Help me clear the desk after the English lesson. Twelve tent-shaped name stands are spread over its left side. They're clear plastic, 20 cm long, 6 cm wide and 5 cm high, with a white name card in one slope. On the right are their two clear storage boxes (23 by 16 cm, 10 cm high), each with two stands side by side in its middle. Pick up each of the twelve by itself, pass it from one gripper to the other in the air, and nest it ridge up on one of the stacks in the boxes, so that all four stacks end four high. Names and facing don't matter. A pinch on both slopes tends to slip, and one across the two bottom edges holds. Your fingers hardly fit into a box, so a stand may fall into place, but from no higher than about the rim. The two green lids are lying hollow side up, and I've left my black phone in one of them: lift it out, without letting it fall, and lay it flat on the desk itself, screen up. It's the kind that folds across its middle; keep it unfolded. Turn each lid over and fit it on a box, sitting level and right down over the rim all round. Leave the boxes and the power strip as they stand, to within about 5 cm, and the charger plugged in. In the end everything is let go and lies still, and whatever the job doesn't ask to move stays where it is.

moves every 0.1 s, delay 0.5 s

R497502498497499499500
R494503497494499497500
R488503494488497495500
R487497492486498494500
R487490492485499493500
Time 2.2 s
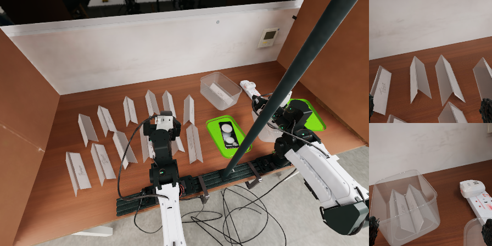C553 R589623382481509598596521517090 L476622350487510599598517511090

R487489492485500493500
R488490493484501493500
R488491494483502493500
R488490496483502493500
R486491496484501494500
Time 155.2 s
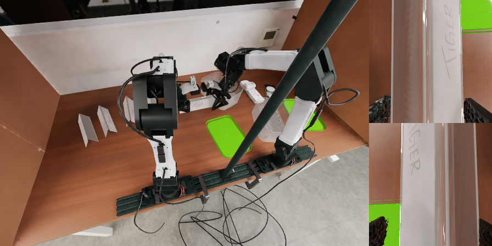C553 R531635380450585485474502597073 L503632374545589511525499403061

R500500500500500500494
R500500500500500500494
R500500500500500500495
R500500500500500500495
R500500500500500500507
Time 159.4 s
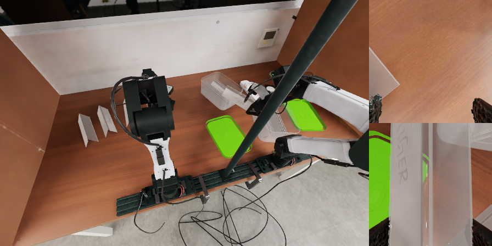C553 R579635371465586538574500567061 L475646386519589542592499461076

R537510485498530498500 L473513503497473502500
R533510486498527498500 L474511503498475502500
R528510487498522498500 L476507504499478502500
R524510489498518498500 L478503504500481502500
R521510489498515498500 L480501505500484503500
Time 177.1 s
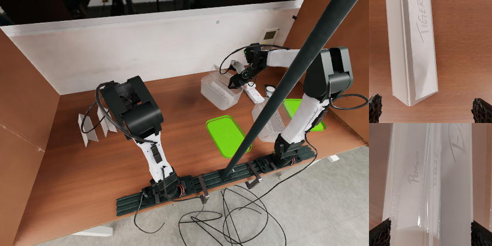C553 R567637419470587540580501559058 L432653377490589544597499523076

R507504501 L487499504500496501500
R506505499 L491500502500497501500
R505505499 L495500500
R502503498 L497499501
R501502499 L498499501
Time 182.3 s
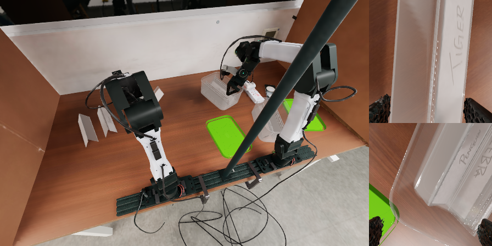C553 R561636407472596510550506586082 L451645382518592536593496463061

R489494482503484507500 L531473496508517499500
R488493480503482508500 L533472497509519499500
R488493478503481508500 L536471496509520499500
R490493480503484508500 L530472497509517499500
R489493478503483508500 L532471499510518498500
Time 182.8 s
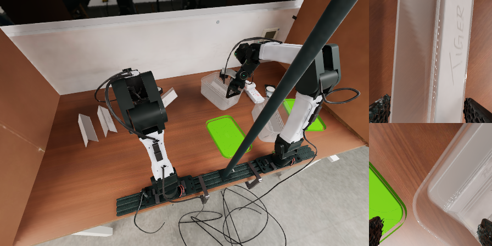C553 R558636402466594506533506594082 L464643380527591530581495442061

R489494476502481508500 L535470498509520498500
R490494479502483507500 L531470500509517498500
R490494478502483508500 L531468503511517498500
R491494477501484507500 L528467504511516497500
R491494476501484507500 L530467503511517497500
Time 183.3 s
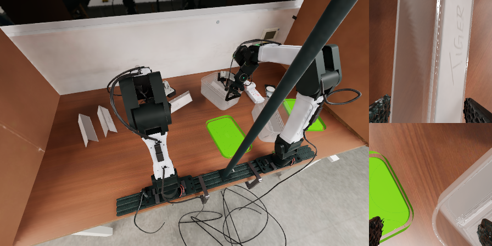C553 R555636398461592500514506599082 L477642377534591522565494425061

R493493481501488507500 L520470505511512497500
R494494483501490506500 L517472505510510497500
R495494483501491506500 L516473503509509497500
R495494482501491506500 L517473504508509497500
R496494483500491506500 L515474504508507496500
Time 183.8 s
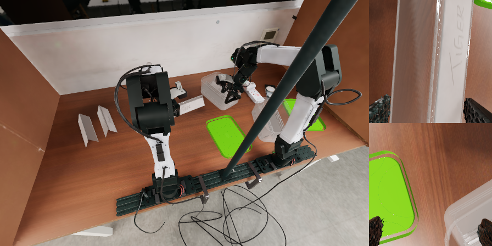C553 R551637394457590495495504600082 L490640375539591513546492412061

R496493485500492505500 L512476505508506496500
R496493486500493505500 L512478504507506496500
R496493487501494505500 L512478503507506496500
R496493487501494505500 L512478504507506496500
R497494487500494505500 L510480503506505496500
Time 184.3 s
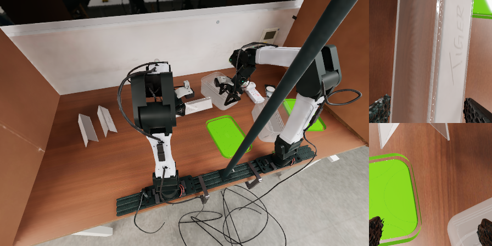C553 R550637391456589491485502599082 L497638374541591509534494406061

R498494488500495505500 L507480504506503496500
R498494489500497505500 L505481504506502496500
R499494489499498504500 L504482505506501496500
R499494489499498504500 L504482505506501496500
R499494490500498504500 L503482504505501496500
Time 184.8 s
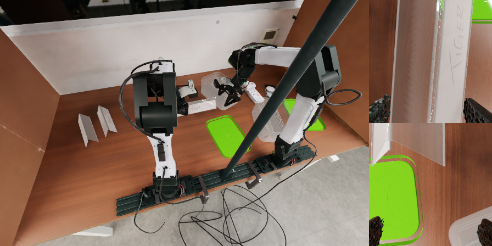C553 R549637389455589489479502598082 L500637373542591508528495404061

R499495492500498503500 L503482503505501496500
R499496495 L502484504505501497500
R499499497 L501487502504500498500
L499489501504500499500
L499491500503500499500
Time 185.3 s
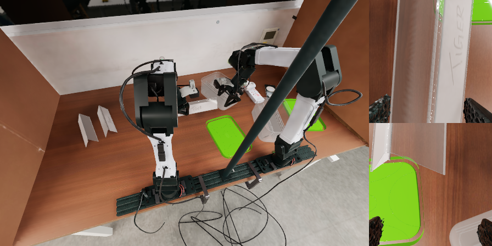C553 R548636388454588488477501597082 L501636373542590507526496404061

L499494500
L499498500
hold
hold
R499493493501504496508
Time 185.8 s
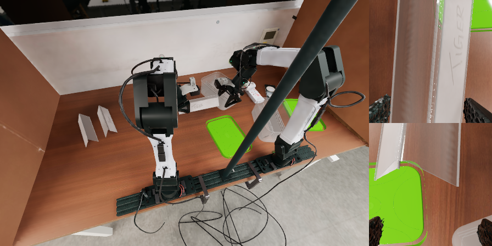C553 R548635386452587487475501597082 L503633374545589510525498403061

R497487485502508493508
R499488488502509493500
R502495497501508495500
R496505501499507495500
R486509499498505495500
R478509497498504496495
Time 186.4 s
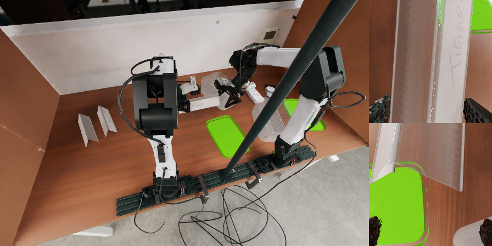C553 R547634384453587488475500597088 L503632374546588511524499403061

R477508501499504497495
R479509505499505497494
R481508507500504497495
R485505509500504498500
R486503509500503499500
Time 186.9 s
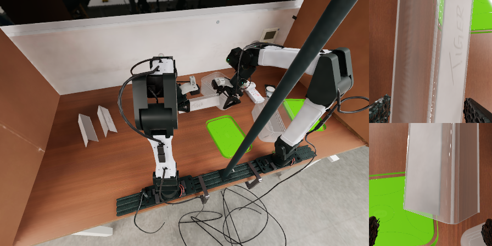C553 R543630379455589490479500598089 L503632374546588511525499403061

R486503509
R485503509
R484503508
R484503508
R485503509
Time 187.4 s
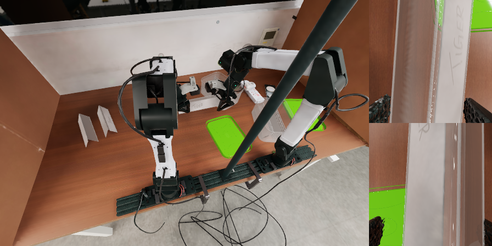C553 R537632377457590490480501598081 L503632374545589510524498403061

R488503509501502500495
R490503509501502500495
R491503508500502500494
R492503507500501500494
R492503507500501500494
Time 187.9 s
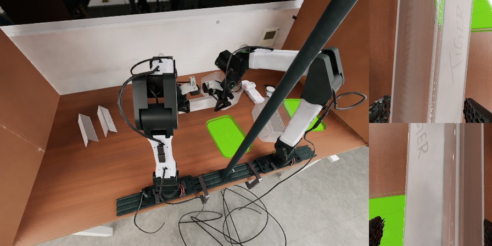C553 R534632376458590490480502598081 L502632374545589510524498403061

R492503506499501500494
R493503505499501500494
R496501503500501501494
R498500502500500501494
R499500501500500500494
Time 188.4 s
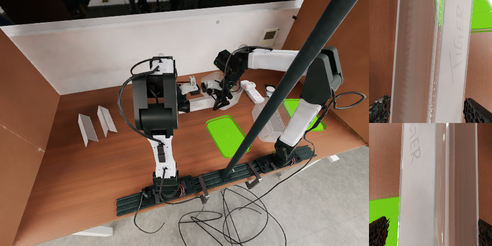C553 R533632378458590492482500598071 L503632374546588510524499403061

R499500500500500500494
R499500499500500500494
R500500499500500500495
R500500499500500500495
R500500499500500500507
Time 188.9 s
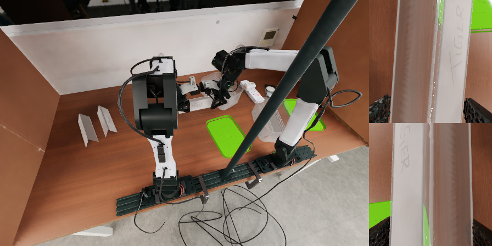C553 R531633379458590492482501598061 L502632374545589510525499403061

hold
hold
hold
L501500500500500500515
L501500500500500500515
L501500500500500500509
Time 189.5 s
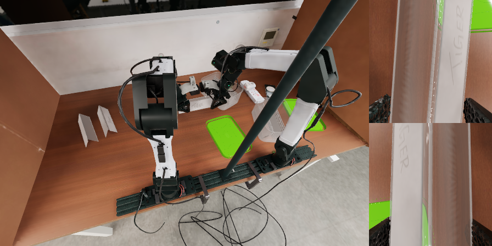C553 R531633379458590492482501598061 L502632374545589510525499403061

R502500503 L501500500
R503500503 L500501500
R502500503 L500501499
R511500504 L492501498
R520500506 L484502496
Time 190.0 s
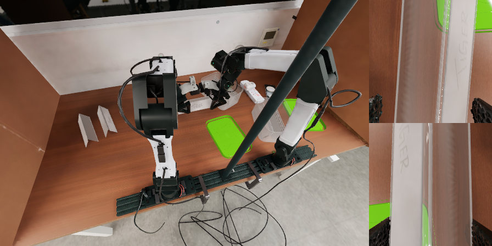C553 R531633378458590491482501598061 L502632374545588510525499403075

R534500507 L472504494500496500500
R544500506500500500500 L466506491499493501500
R545496504 L467508488499492500500
R544494499502504502500 L469511486498490500500
R544495494502508502500 L469513487498488500500
R539496492502510502500 L473513488497488500500
R535497491503515502500 L470514487497484500500
R534499489502519502500 L466515487497480499500
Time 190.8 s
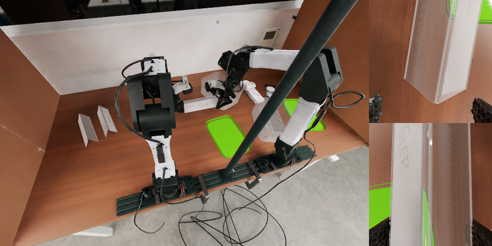C553 R540635381459591491485503599061 L493631375544588515532500405076

R536500486501523501500 L462516485496477499500
R536500488501526501500 L462516485495476499500
R537502488500527500500 L463517485495476499500
R538503489500528499500 L463518485495475499500
R537504490500528499500 L463518484494475499500
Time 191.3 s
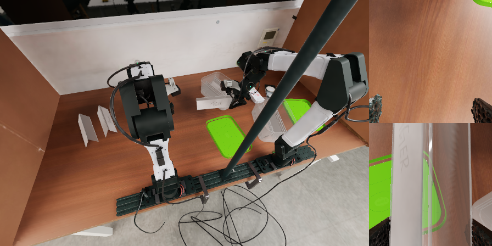C553 R556634379456590499499501600061 L480634374541588525549502413076

R537505490500528499500 L464518484494475499500
R537505491500529499500 L464518484494475499500
R537506491500529498500 L464518484494474499500
R536506490500529498500 L464518484495474499500
R537507489499528498500 L464519483494474498500
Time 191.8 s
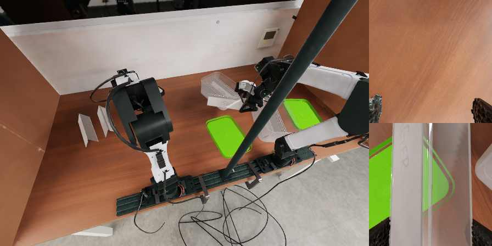C553 R569634373456589514531500595061 L464637373532587538574502433076

R538507487499528499500 L464520482494474498500
R538508487498528499500 L464522483494474498500
R537508486498528499500 L465525483493473497500
R537508486498527498500 L465528482493473496500
R537509485498527498500 L464531481492473495500
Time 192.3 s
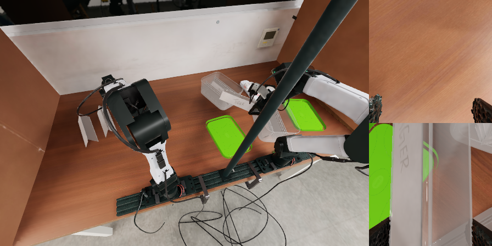C553 R581634370463587531562499578061 L447639371518587546592502460076

R537509485499527498500 L464533480492472494500
R537509485498527499500 L463532481492472495500
R538509484498526499500 L461529483493472496500
R535509484498524499500 L461527484494474496500
R529509485498520500500 L463522486495476497500
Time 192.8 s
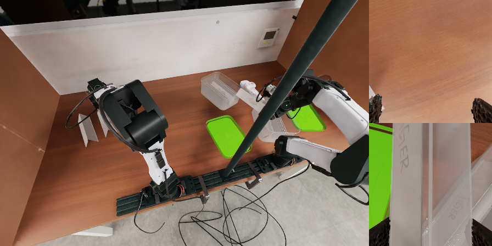C553 R594635366475587543586500551061 L431640370501585552600504491076

R523508487498515500500 L466517489495479499500
R518507489499511500500 L472515490495483499500
R513507490499508500500 L476515491496486499500
R509507491499506500500 L479515491496488499500
R507506492499504500500 L482514491496490500500
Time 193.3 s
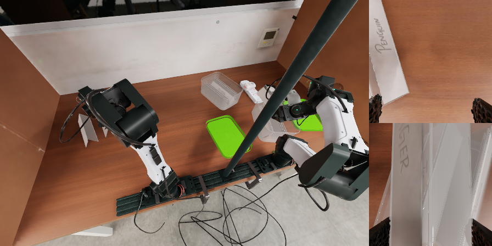C553 R609635361493586550599499515061 L416647367489587548597499523076

R506506493498504500500 L484513492496491500500
R505506493498503500500 L485513492496492500500
R505507493498504500500 L485514492495492500500
R506507493498504501500 L485514491495492500500
R504507494498503501500 L487513492496493500500
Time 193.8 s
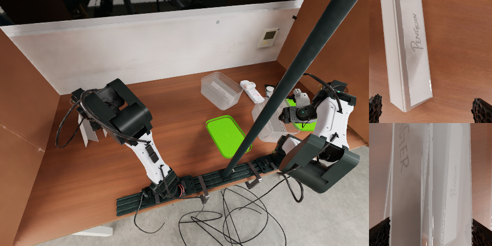C553 R616636359502586551600499498061 L407649366482588545592498540076

R502506495 L490513492496495500500
R499507495 L493512493496496500500
R499507496 L494512493496497499500
R499507496 L494512493496497500500
R499507496 L494512493496498500500
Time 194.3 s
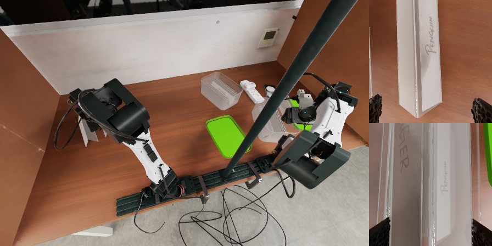C553 R619636358505586551600499491061 L404650365479588543589499546076

R499505496 L496511494496498500500
R499503497 L498507496497499500500
R500502499 L499503498
hold
hold
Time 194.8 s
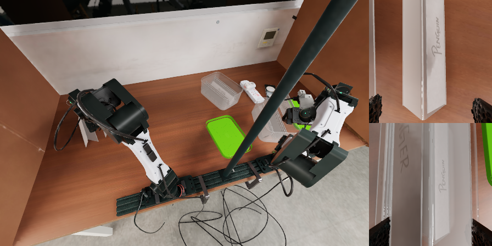C553 R620637357505586551600499490061 L402651365478588542587499549076

hold
hold
R500502500497500500500 L499505503
R500505500494501500500 L498510505
R501509500490502500500 L496519509500499500500
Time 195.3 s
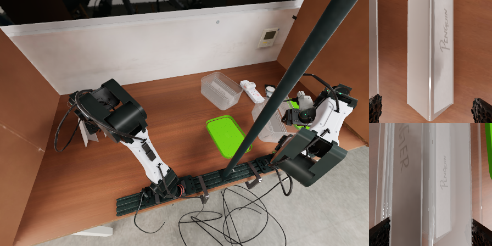C553 R619638356505587549600500491061 L401653363477589539587500550076

R503511501487503500500 L495525512
R505511501485505499500 L496527513
R507510502485506497500 L497526512
R509505504488506496500 L500518511
R510502505492506495500 L502512511
R510500507497504495500 L504509509
R508501508500502495500 L504509508
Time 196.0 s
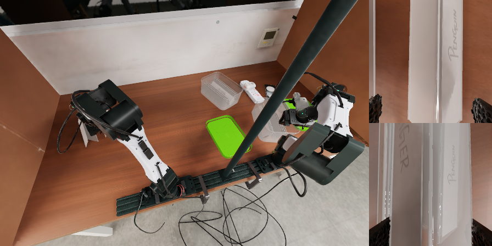C553 R618642356500592538600503493061 L398660365476589539586501551076

R506499507501501495514 L505506507500501499495
R504499504501501496511 L507506506500501499495
R504499502500501497505 L507506505500501498494
R504499502500501497500 L507506504499501498494
R504499502500501497500 L508506504499501499494
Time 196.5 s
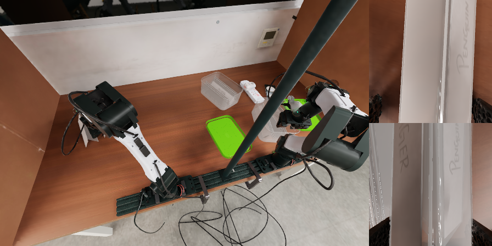C553 R618648356499598522599503488061 L396667367476589538585501552076

R504499502500501497500 L507506503499501499494
R502499501 L507506502499501499494
R502499500 L507506501499501498494
L506506500499501498494
L505505499499500499495
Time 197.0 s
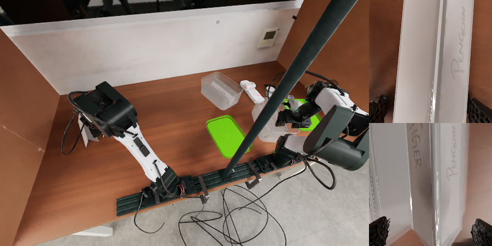C553 R619648357501597523599502488072 L396667368475589539585501552066

L505505499499500499495
R500489501 L505497499499501499507
R500479501 L505488498
R495461504502496500511 L505470499499505499500
R490447509504493500511 L503453500499509500500
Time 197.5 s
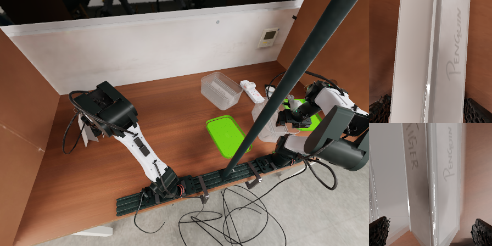C553 R619648357502597522599500487072 L396667369475588540585501552061

R479459514505486501506 L499438502502515502500
R471476517506481502500 L494426508507521506500
R476490510503486503500 L489432512510518508500
R473493509503485504500 L499436512511520509500
R468493511503481504500 L511442507510522507500
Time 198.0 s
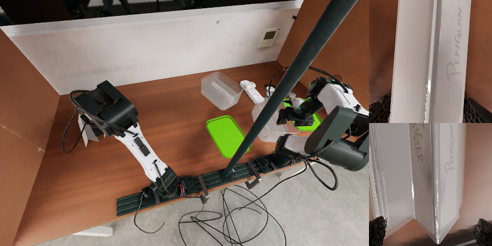C553 R618641356501598520599501489079 L399666368480591536586499551061

R464494514504478505500 L524448506509524506500
R465494515504478506500 L530451510510525507500
R474493512504484505500 L526459509510521506500
R473493511504482505500 L535468507508522504500
R471492513505480505500 L540474504507522502500
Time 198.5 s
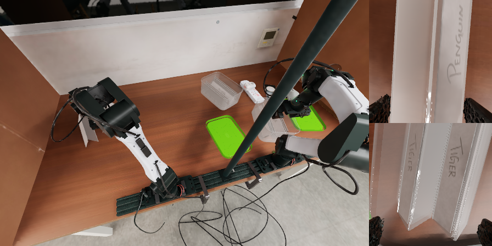C553 R609635360496597523599501512082 L404655368492593536595496532061

R474493511504482505500 L536475502506519502500
R473493511503481505500 L537472504507520502500
R470492512504479505500 L539471504507521502500
R474492511504481505500 L534474503507518502500
R473492511504480505500 L536474504508520502500
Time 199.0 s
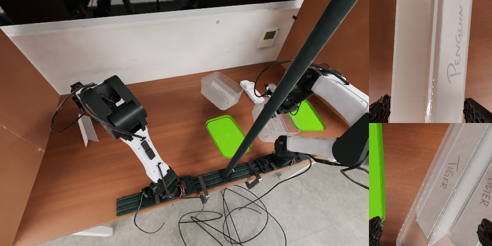C553 R598635364486596524593504537082 L414647369500592540600497507061

R470492512504478506500 L539475502508521502500
R474492510504481505500 L533476502507518502500
R473492509504480506500 L535475503508519501500
R469492511504477506500 L538475502507521501500
R474492510503481506500 L533476502507518501500
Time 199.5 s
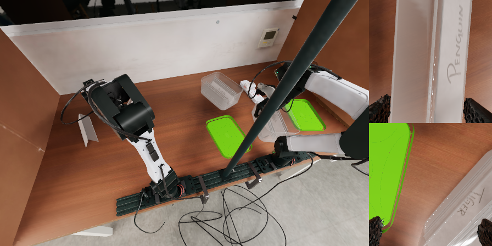C553 R589636367478595521582506557082 L429645370510591539598496483061

R472493509503480506500 L536476503508519501500
R469492510504477506500 L539476502508520500500
R473492509504480506500 L533478500507517499500
R472492509504479506500 L535477501508518499500
R469492511504477506500 L538477501508520499500
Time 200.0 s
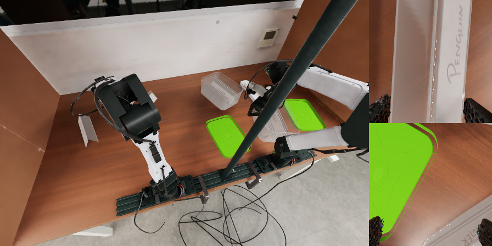C553 R580636370470594517565507575082 L442643371520591535592496460061

R472492510504481506500 L534477501508517500500
R471493509503480506500 L536477502508518499500
R468492509503478507500 L538477501507519499500
R472492509503480506500 L533478500507517499500
R471493509503479507500 L534476503508518499500
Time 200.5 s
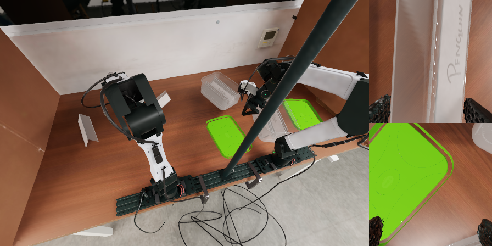C553 R572636373464593511546507589082 L455641371528591530580495441061

R467493510504477507500 L537474504509519498500
R470493508503480507500 L533473505509516498500
R470494507503480507500 L533471507510516498500
R470493509503480507500 L531471508510516498500
R469493509503480506500 L533471508510516498500
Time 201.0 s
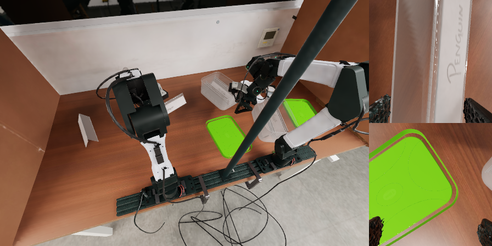C553 R563636377459591503524507597082 L469640371535591522564494423061

R473495506502482506500 L528473508509514497500
R478494503501485505500 L523476507508511497500
R481495502500487505500 L519478507508509497500
R484495501500489505500 L517480506506508497500
R486495500499491504500 L514481505506507496500
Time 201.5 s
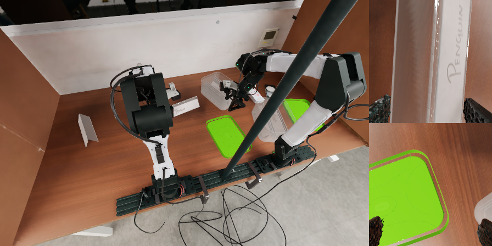C553 R553636381456590497500504600082 L483639371540591514545494411061

R487495500499492504500 L512482506506506496500
R487495501499492504500 L511483505505505496500
R487496500499493504500 L512483505505505496500
R487496500499493504500 L513483505505505496500
R490495499499494504500 L510483504505504496500
